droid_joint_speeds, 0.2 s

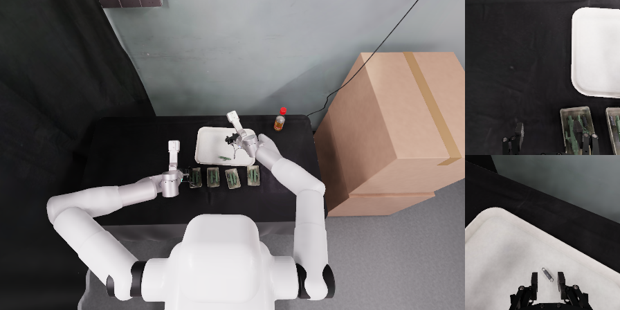R joints 74 13 -104 -45 94 22 -6, 664 -25 54, 60 35 -72, 50 -86 0, 27. L joints -86 52 115 -114 -122 1 59, 461 206 93, 58 5 -81, 8 -100 0, 70. Camera -4 -22 1184, 45 -1 -90, 1 -100 1

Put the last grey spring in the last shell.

[-0.02, -0.08, -0.04, 0.19, -0.08, -0.06, 0.19, 0.61, 0.00, 0.00, 0.00, 0.00, 0.00, 0.00, 0.00, 0.00]
